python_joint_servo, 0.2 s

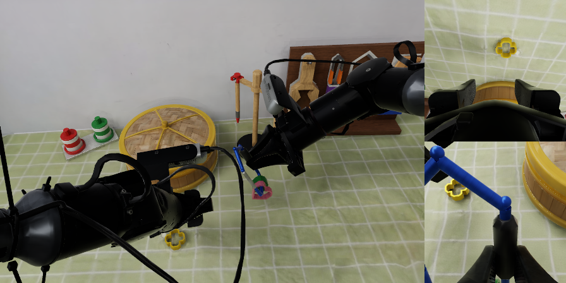R joints 13 118 -86 59 64 -101, 384 -30 132, -4 78 -63, 100 2 -3, 12. L joints -40 91 -49 36 31 -76, 306 112 94, 52 -4 -86, -7 99 -9, 56. Camera 18 20 539, 71 4 -70, -1 -100 -7
right.servo_j([0.233, 2.059, -1.495, 1.032, 1.112, -1.763])
right.gripper.move(0.012)
left.servo_j([-0.702, 1.581, -0.849, 0.632, 0.542, -1.330])
left.gripper.move(0.056)

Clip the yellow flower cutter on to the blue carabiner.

right.gripper.move(0.000)
left.servo_j([-0.687, 1.606, -0.843, 0.667, 0.577, -1.362])
